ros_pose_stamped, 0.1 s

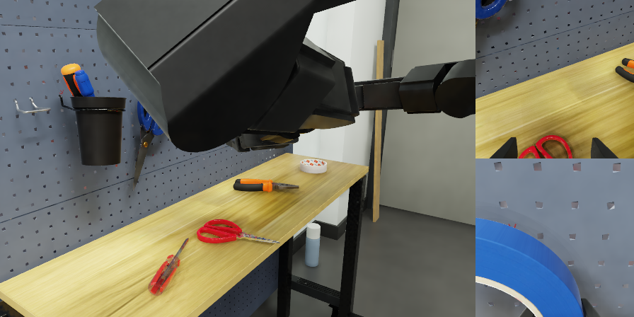R 625 -343 204, 99 11 -9, 11 -99 1, 24. L 383 136 199, 87 -25 -43, -29 -95 -5, 45. Camera -44 625 348, 64 -72 -28, -75 -67 0
right_pose: {position: {x: 0.6247, y: -0.3432, z: 0.2039}, orientation: {x: -0.735, y: -0.044, z: -0.675, w: 0.035}}
right_gripper: {position: 0.0237}
left_pose: {position: {x: 0.3831, y: 0.1364, z: 0.1993}, orientation: {x: 0.833, y: -0.138, z: 0.532, w: 0.060}}
left_gripper: {position: 0.0446}

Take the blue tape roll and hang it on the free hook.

right_pose: {position: {x: 0.6302, y: -0.3383, z: 0.1957}, orientation: {x: -0.738, y: -0.044, z: -0.673, w: 0.038}}
right_gripper: {position: 0.0000}
left_pose: {position: {x: 0.3793, y: 0.1318, z: 0.1990}, orientation: {x: 0.841, y: -0.122, z: 0.522, w: 0.069}}
left_gripper: {position: 0.0451}
